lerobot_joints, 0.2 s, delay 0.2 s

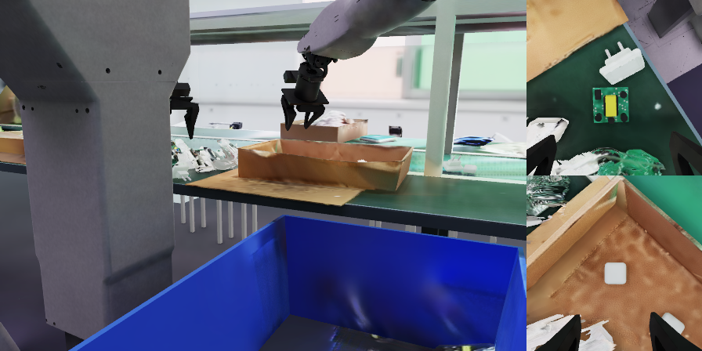R joints -61 -54 92 108 -74 -39 -10, 537 -96 125, 34 41 -85, 77 -64 0, 49. L joints 15 53 -44 -117 -20 16 81, 354 154 102, -19 -31 -93, -87 49 1, 84. Camera -496 -616 231, 84 50 -20, 51 -86 0
{"right_j1.pos": -61.3, "right_j2.pos": -54.2, "right_j3.pos": 91.9, "right_j4.pos": 107.7, "right_j5.pos": -73.7, "right_j6.pos": -39.5, "right_j7.pos": -9.7, "right_grip.pos": 55, "left_j1.pos": 15.3, "left_j2.pos": 53.2, "left_j3.pos": -44.4, "left_j4.pos": -117.3, "left_j5.pos": -20.0, "left_j6.pos": 15.6, "left_j7.pos": 81.2, "left_grip.pos": 94}

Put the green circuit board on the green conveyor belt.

{"right_j1.pos": -61.0, "right_j2.pos": -54.4, "right_j3.pos": 92.0, "right_j4.pos": 108.0, "right_j5.pos": -73.8, "right_j6.pos": -39.1, "right_j7.pos": -10.3, "right_grip.pos": 55, "left_j1.pos": 16.1, "left_j2.pos": 53.2, "left_j3.pos": -46.4, "left_j4.pos": -116.9, "left_j5.pos": -19.8, "left_j6.pos": 16.2, "left_j7.pos": 79.9, "left_grip.pos": 93}
